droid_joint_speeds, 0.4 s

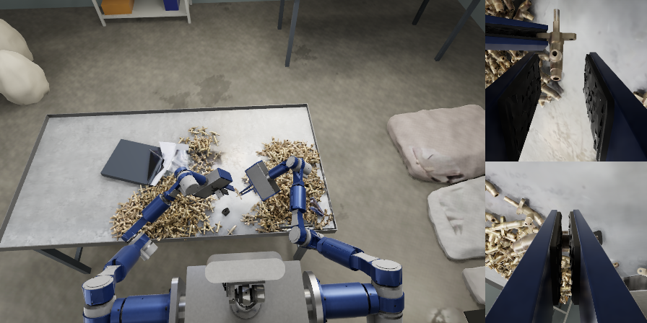R joints -53 115 115 -64 4 98 49, 508 -23 84, 0 62 -78, -81 -46 -36, 4. L joints -128 -91 138 -90 -39 82 108, 502 41 124, 17 -53 -83, -20 80 -56, 25. Camera -92 12 1286, 54 -3 -84, -6 -100 0

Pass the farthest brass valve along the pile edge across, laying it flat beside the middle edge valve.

[0.00, 0.00, 0.00, 0.00, 0.00, 0.00, 0.00, 1.00, -0.01, -0.07, 0.00, 0.26, 0.01, -0.16, 0.13, 0.74]
